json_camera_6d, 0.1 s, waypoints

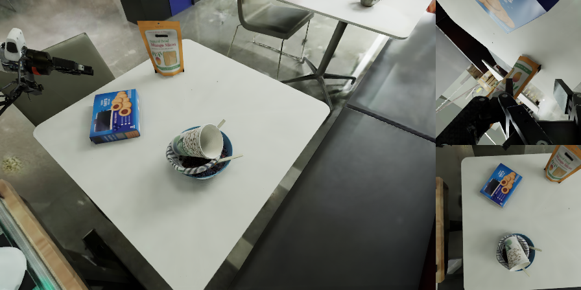R -449 -260 742, 90 4 44, -43 -13 89, 51. Camera 568, -1 -56 -83
{"arm": {"position": [-0.449, -0.260, 0.742], "rotation": [-0.088, 0.991, 0.097, -0.432, -0.126, 0.893], "gripper": 0.051}}

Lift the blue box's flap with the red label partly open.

{"arm": {"position": [-0.470, -0.230, 0.733], "rotation": [-0.035, 0.998, -0.043, -0.458, 0.022, 0.889], "gripper": 0.050}}
